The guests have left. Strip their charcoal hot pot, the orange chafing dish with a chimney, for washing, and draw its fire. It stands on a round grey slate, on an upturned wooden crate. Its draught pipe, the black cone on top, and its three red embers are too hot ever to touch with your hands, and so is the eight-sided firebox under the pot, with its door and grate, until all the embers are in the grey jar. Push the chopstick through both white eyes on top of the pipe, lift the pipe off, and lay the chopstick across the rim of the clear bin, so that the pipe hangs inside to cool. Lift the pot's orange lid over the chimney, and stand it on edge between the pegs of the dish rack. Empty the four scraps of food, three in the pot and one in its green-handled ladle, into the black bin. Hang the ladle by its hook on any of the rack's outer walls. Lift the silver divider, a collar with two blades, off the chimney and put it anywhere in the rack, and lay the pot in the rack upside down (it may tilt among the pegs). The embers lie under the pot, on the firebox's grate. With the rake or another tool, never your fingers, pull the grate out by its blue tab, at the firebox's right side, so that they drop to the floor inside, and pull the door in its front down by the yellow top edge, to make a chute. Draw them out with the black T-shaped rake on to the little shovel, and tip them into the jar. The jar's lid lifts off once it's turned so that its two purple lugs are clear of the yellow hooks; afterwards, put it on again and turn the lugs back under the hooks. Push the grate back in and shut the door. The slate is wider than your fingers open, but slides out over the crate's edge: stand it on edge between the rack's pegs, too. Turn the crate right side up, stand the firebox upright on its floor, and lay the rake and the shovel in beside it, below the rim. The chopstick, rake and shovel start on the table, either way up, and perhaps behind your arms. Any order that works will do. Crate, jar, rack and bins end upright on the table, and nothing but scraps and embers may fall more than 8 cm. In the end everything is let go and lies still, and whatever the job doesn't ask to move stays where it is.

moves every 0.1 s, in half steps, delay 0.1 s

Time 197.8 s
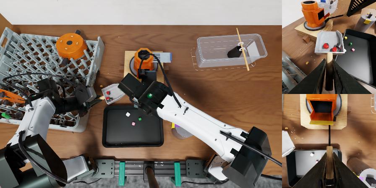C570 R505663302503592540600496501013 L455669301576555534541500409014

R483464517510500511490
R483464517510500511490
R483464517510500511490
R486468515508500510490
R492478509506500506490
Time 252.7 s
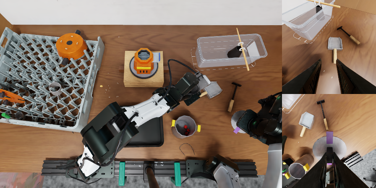C570 R593657274515595529581505442014 L558675316569561539550500413034

R463500511499478502490 L440480487
R464502509497480501490 L441478486501502498500
R457504509497476501490 L434484481501502498500
R451504512497470501490 L419482484501500498500
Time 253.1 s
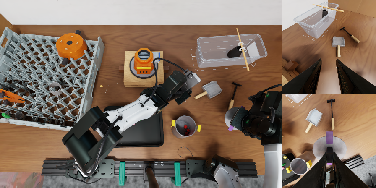C570 R587657277511594531588505454014 L547670316569559542552500415034

R464504506497480501490 L441486486
R463504503497480501490 L442486484501502498500
R457502505497476501490 L434492481501504498500
R451504503497472501490 L417490483501502498500
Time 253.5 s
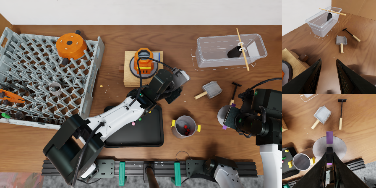C570 R580657279507594532594505466014 L536665316569556545555500416034

R464502502497480501490 L442492484
R463502499497478501490 L444492480501504498500
R455502497497476501490 L436500478498504499500
R449502495497470501490 L418498481498502499500
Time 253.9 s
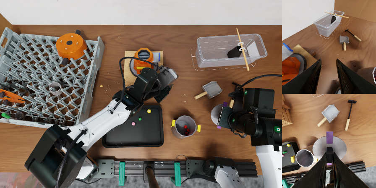C570 R574657280502594533597505478014 L525660317569553549557501418034

R462502493497478501490 L441502481
R462502493497478501490 L444506476498504499500
R456502492498476499490 L437512474497504501500
R450502491498472499490 L418510477498502499500
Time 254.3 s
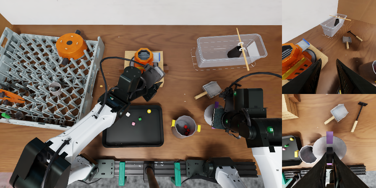C570 R568657280498594533599505491014 L514656318569550552560501420034

R465502493498480499490 L443508478
R467502489497480501490 L447512475496506500500
R462502486497476501490 L439518473496506500500
R452502483498472499490 L423516477497504498500
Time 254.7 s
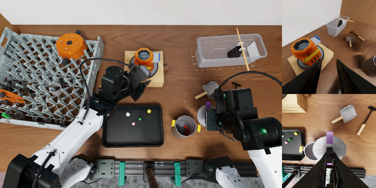C570 R561657280494594532600505504014 L502653318568547556563502422034

R464502486498478499490 L449514476497506498500
R465502484498478499490 L453518474497508498500
R463502480498476499490 L444520473497508498500
R455502478498472499490 L427520475498506496500
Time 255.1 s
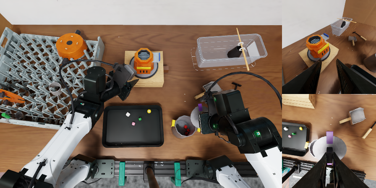C570 R555657278489594531598505518014 L489651318567545559565502424034

R469502481498480499490 L453518474498508496500
R471506483497480498490 L456520472498510496500
R467508480497478498490 L446524473496510495500
R461512479495474497490 L431524475499506495500
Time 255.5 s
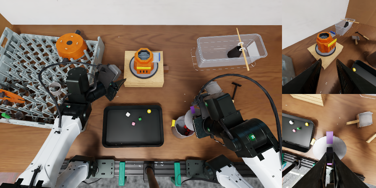C570 R549657276485594530595505530014 L477651319566543562568502427034

R473512484495480497490 L459522475499510495500
R485522491490488494490 L465522472499512495500
R491528495486494492490 L464524474497510493500
R493530496483496490490 L460524478499508495500
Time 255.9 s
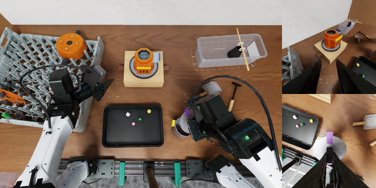C570 R545658274484595526592505538014 L465651318565540564570502428034

R494526494485496491490 L471524478497510493500
R494522494488496493490 L481526481497510493500
R494516494491496495490 L489522484497510493500
R496520495490496494490 L499520486497510493500
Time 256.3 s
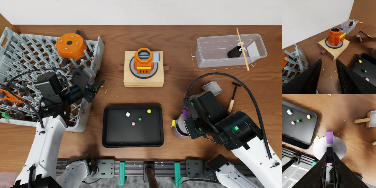C570 R544661274488597520592504538014 L457652317565539566571502429034

R496522495488498493490 L508518486496510495500
R496524495486498492490 L512518488494508494500
R496524495486498492490 L512518488494508494500
R496522495488498493490 L511518490494506494500
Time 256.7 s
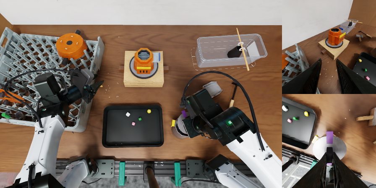C570 R544664274491599514592503538014 L457652317566538565570503428034

R496520495488498493490 L511520490493506496500
R496516495491498495490 L508518491493504496500
R496510495495498497490 L507514492495504497500
R496506495 L505512491
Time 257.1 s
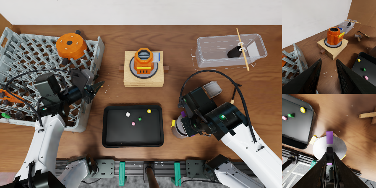C570 R544667274493599510592502538014 L457653317567538563568501427034

R496504495 L504510493
R496504495 L502506497
R496504495
R498504496
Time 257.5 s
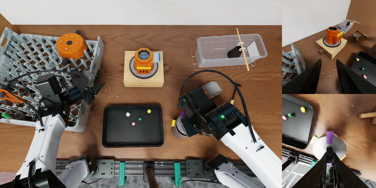C570 R544667274493599510592502538014 L458654316568538562567499426034

R498504496
R499504497
hold
hold
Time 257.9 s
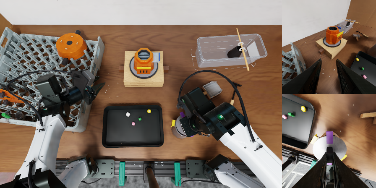C570 R544667274494599509592502539014 L458654316569538562567499426034

hold
R501508498495498497490
R501516498491498495490
R501520498490498494490
R501518498490500494490
